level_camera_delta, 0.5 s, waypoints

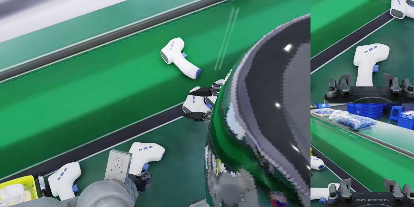R 80 806 515, -86 44 27, 30 0 95, 61. L -53 895 382, 11 80 59, 98 2 -22, 61. Camera 971, 0 84 54, 100 0 0

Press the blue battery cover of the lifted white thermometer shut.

R501499500500500500501 L500490499500500500501
